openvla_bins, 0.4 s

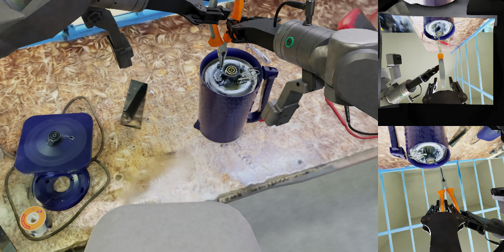R 82 -178 628, -43 -43 79, -90 28 -34, 16. L 43 -194 584, 79 -8 60, -42 -78 46, 38. Camera 803, 3 -52 -85

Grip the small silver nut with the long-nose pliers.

128 128 128 128 128 128 0 128 128 129 127 129 129 0
